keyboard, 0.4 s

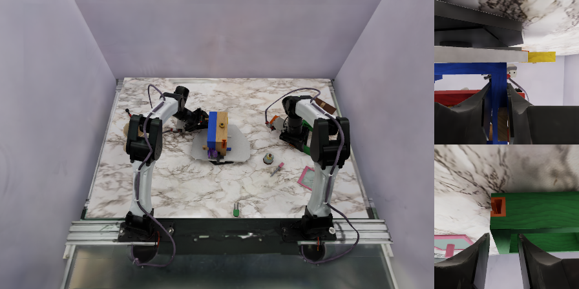R 381 924 521, 22 97 -13, 53 -1 85, 35. L -16 880 601, 70 72 -3, 4 0 100, 16. Camera 951, 1 87 50, 100 -1 0

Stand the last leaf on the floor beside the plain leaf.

R> f1 x4 L> x16
